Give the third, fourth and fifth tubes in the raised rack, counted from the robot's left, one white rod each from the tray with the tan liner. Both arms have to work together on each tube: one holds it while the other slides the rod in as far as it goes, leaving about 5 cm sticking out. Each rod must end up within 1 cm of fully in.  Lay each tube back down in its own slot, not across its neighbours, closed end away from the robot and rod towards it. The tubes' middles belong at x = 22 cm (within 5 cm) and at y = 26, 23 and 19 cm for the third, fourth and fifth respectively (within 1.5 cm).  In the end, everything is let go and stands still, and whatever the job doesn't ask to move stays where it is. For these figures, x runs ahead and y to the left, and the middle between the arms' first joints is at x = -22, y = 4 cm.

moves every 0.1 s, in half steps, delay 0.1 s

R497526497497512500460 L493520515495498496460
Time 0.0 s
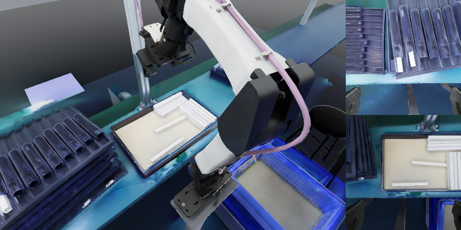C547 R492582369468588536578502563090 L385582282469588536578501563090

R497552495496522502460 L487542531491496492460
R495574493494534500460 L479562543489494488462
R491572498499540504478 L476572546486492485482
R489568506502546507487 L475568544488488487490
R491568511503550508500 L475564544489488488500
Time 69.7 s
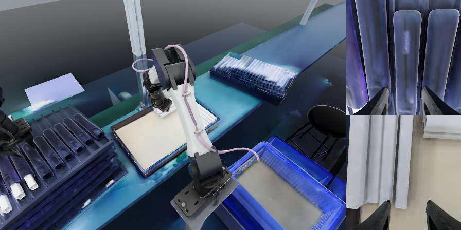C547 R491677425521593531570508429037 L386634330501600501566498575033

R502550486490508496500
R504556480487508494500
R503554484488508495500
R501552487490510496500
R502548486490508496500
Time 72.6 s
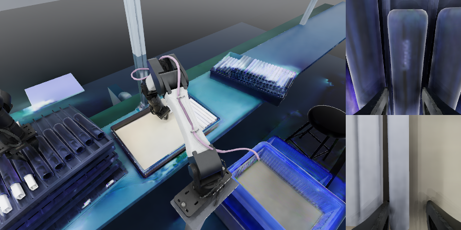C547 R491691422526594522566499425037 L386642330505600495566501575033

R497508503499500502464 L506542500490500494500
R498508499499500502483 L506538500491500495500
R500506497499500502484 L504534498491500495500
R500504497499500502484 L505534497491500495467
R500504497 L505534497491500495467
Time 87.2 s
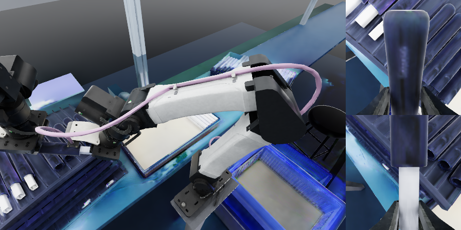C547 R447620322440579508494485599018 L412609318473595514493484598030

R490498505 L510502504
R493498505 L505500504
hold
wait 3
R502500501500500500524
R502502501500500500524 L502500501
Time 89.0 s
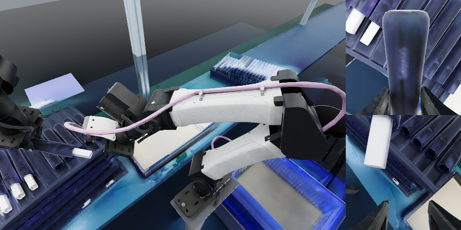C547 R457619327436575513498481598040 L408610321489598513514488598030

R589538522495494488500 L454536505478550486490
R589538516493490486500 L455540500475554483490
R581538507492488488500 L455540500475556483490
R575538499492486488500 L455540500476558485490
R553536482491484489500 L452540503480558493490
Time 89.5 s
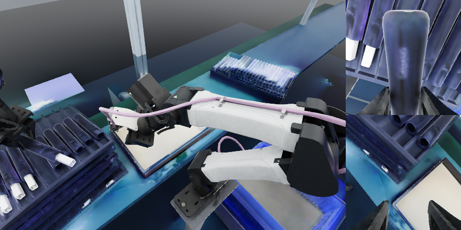C547 R470621337437575517502479598040 L398616326501600505540495592030

R535532472489484491500 L451540505483556498490
R520528467489486491500 L450544509487552502490
R518526470488490492500 L444548512489546504490
R519524475489492491500 L439556518490532505490
R519524475489494491500 L436564524490518505490
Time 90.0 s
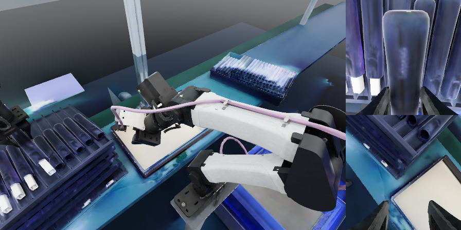C547 R472622337437576514498480598040 L389623332503600502563497577030

R517522478491494492500 L439568524490510505490
R513514485494498495500 L442568521492504506490
R507506492 L458564506490504502490
R501500498 L471560496487502499490
L481560491487502497490
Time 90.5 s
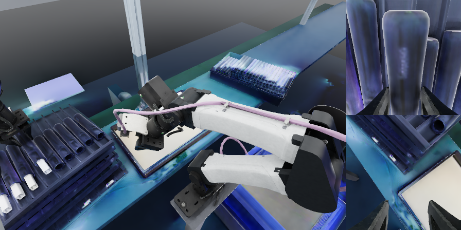C547 R475625334439579510495484599040 L381634338504600500565497576030

L486562488485502495490
L490564484484502494490
L490562484484502494490
L490548484487502497490
L490538484489504498490
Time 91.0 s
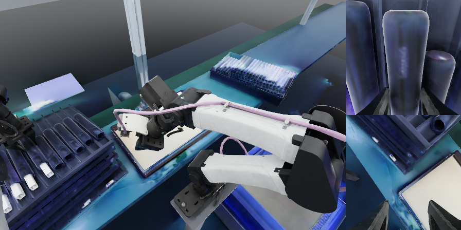C547 R475625334439579510495484599040 L380641338508600496565498576030

L492538485490504499490
L492536485490504499490
L492534485490502499514
L492532485490502499508
L492530485489502501507
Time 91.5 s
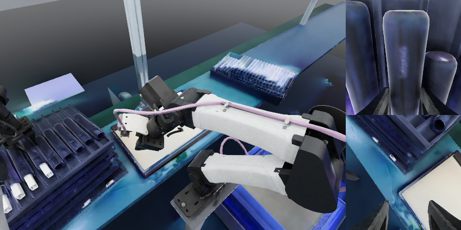C547 R475625334439579510495484599040 L379642337508600496565498576040

L497528492492502501500
L499492492497504503500
L499456492505504507500
L510436474505502510522
L520414459507502514522
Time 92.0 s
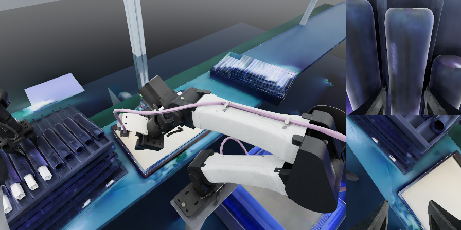C547 R475625334439579510495483598040 L380643336508599494565499576044

L520412456507502514515
L526438446504500514500
L522450447510500519500
L524438442513500525500
L508436470517500526500
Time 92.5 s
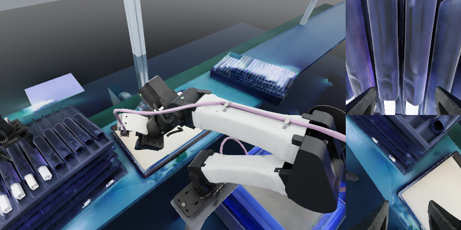C547 R475625334439579510495483598040 L387631323505600496566500575059

L503434481522498527500
L503450479517498523500
L510460464511498520500
L508458470511498520500
L504458477511498520500
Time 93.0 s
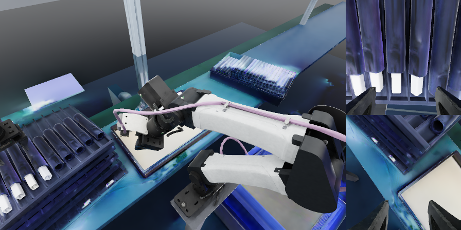C547 R475625334439579510495483598040 L390621318495600506566498575059

L500464482508496518500
L499472483507496517500
L499478483507496514500
L500478482505498512500
L499476483507498514500
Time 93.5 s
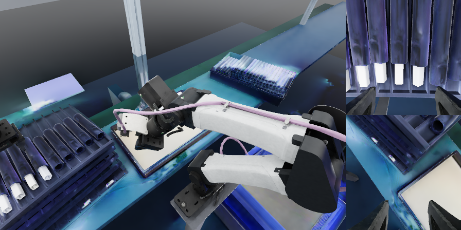C547 R475625334439579510495483598040 L392617315491599510566499575059

L499474483507498514500
L500478484505498512500
L496482489504498511500
L495488493502498510500
L495492493502498510500
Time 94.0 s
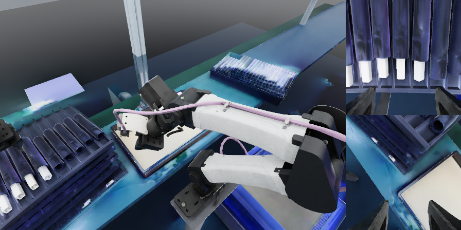C547 R475625334439579510495483598040 L393615313489599512566498575059

L495492493502498510500
L495490493502498510500
L494488495503496508500
L494490498502498507500
L496498499
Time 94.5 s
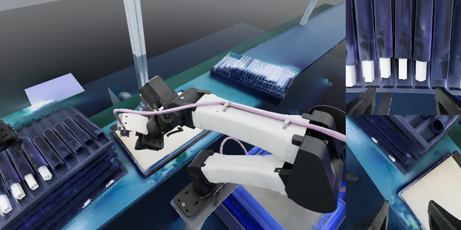C547 R475625334439579510495483598040 L392613313485598513566500575059

hold
hold
hold
hold
hold
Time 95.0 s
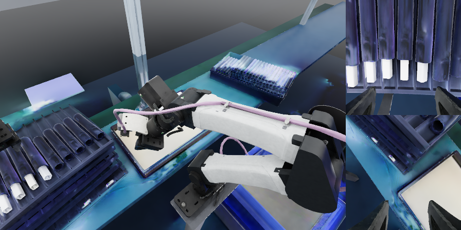C547 R475625334439579510495483598040 L392613313484598512566501575059

hold
hold
hold
hold
hold
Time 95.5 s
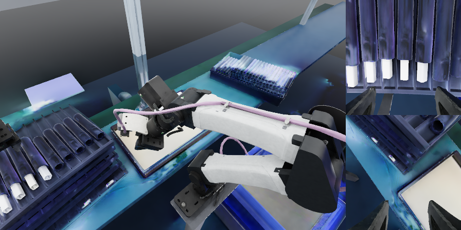C547 R475625334439579510495483598040 L392613313484598512566501575059

hold
hold
hold
hold
hold
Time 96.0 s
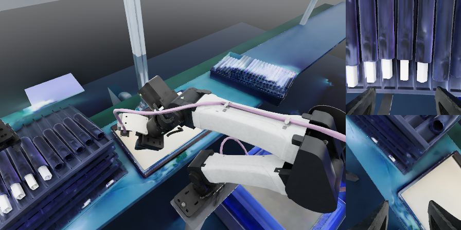C547 R475625334439579510495483598040 L392613313484598512566501575059

done
